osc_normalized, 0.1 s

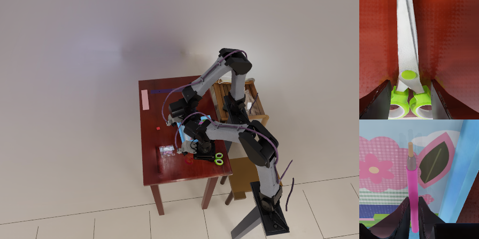R 236 -195 24, -2 -2 -100, 15 -99 2, 6. L 195 7 15, -4 4 -100, -17 -98 -3, 31. Camera 411 487 1076, -7 -56 -82, -99 13 0

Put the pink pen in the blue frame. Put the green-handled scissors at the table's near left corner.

[0.000, 0.000, -0.004, 0.000, 0.000, 0.000, 1.00, 0.002, -0.001, -0.002, 0.000, 0.000, 0.000, 0.44]
